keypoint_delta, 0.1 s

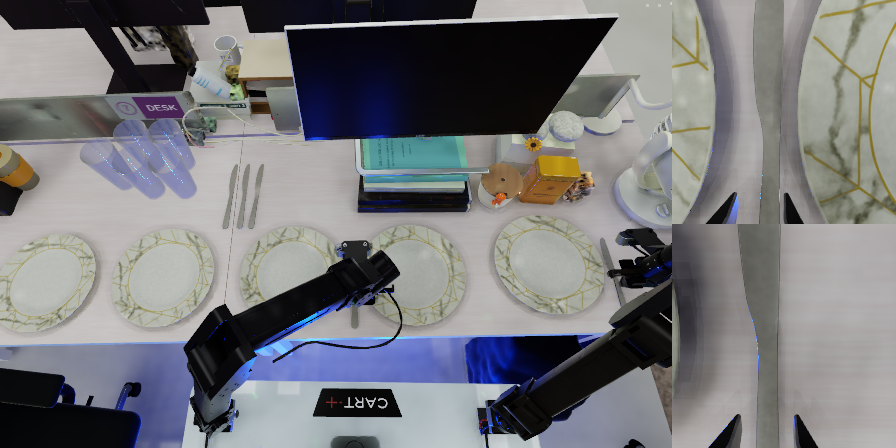R 634 889 264, 0 100 -1, 100 0 2, 24. L 4 889 251, -1 97 25, 100 1 1, 24. Camera 927, -4 90 43, 100 4 0

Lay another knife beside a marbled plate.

R499469499494499499503500499 L499468499505500500496500500
